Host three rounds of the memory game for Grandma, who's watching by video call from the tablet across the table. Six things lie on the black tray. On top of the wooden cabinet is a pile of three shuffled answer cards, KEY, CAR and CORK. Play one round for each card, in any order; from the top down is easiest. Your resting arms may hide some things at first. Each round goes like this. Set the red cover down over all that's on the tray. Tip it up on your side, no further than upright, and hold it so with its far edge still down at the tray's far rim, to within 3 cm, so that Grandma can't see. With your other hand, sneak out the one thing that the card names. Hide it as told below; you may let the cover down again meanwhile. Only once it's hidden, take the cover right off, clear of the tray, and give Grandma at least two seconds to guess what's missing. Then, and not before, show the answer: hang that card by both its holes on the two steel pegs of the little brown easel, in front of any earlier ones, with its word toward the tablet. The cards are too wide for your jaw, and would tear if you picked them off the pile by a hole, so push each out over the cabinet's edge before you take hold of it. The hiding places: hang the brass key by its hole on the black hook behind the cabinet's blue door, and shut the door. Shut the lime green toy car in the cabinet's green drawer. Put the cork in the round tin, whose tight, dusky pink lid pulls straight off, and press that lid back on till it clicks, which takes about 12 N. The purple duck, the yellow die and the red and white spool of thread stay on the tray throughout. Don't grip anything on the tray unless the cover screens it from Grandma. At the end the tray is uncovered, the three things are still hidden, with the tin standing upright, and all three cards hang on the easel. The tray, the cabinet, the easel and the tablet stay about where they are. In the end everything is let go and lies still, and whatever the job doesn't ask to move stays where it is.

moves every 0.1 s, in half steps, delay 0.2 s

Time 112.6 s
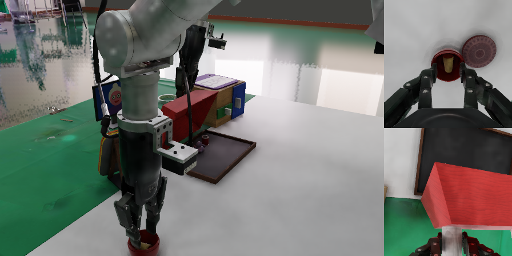C524 R493600518481595476457470415031e569500511 L479620378496600506555498584038e521489345

L500498500500500500540
L500500500500500500540
L500500500500500500540
L500500500500500500540
L491500466500498500540
L481500431498498500540
L475500411496498502540
L479500423500500500540
L490500454500500500540
L495500478498496502540
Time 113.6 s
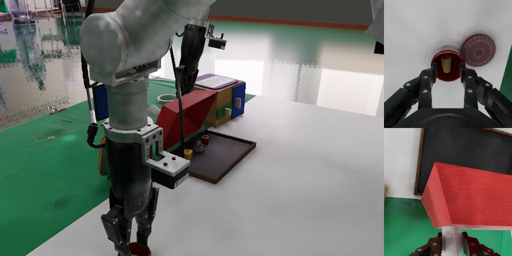C524 R493600518481595476457470415031e569500511 L476620365496600507556497583038e522487343

L502502498500498500540
L502502498500500500540
L500502498500500500540
L500500500500500500540
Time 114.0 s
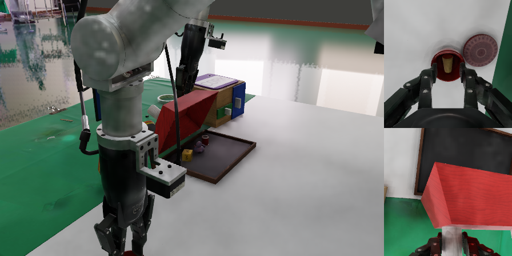C524 R493600518481595476457470415031e569500511 L475620363495600506554497584038e522487343

L500500500500500500540
L500500500500500500540
L500500500500500500540
L500524500500500500540
L500546500498500500540
L504552500498500498540
L500500500500500500540
L500500500500500500540
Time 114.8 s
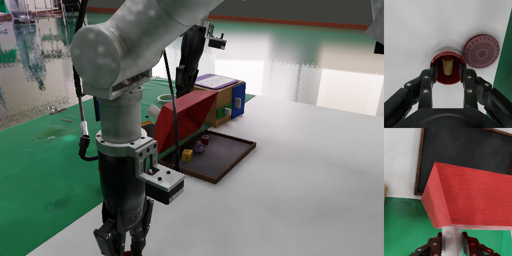C524 R493600518481595476457470415031e569500511 L474622363495600506554497584037e522488344

L502508502500500498540
L500500498500500500540
L500500502500500500540
L502500500500500500540
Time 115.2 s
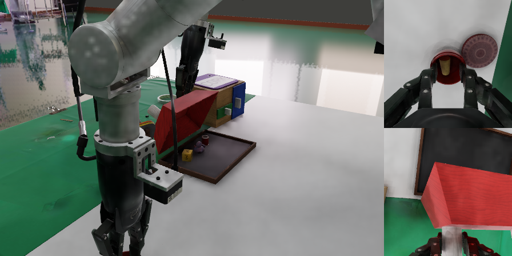C524 R493600518481595476457470415031e569500511 L474622362495600506554497584038e522488344

L500500498500500500540
L500500498500500500540
L500502498500500500540
L500504500500500500540
L500504500500500500489
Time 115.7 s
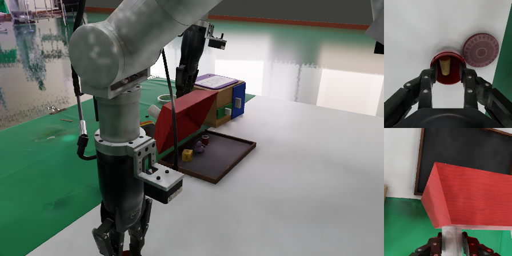C524 R493600518481595476457470415031e569500511 L474622362495600506553497584038e522488344

L502502502500500500489
L502502500500500500491
L502502500
hold
